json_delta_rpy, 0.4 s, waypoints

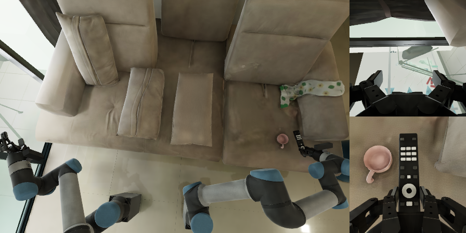R 476 -899 83, 45 13 -88, 27 -96 0, 36. L 319 681 438, 78 61 -13, -10 -8 -99, 85. Camera 198 -88 1300, 32 3 -95, 10 -100 0

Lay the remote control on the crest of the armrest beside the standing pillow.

{"right": {"position": {"x": 95.4, "y": 122.0, "z": 39.5}, "rotation": {"roll": 0.3, "pitch": 0.0, "yaw": 9.8}, "grip": 0.00}, "left": {"position": {"x": 0.0, "y": -0.2, "z": 0.0}, "rotation": {"roll": 0.0, "pitch": 0.0, "yaw": 0.1}}}
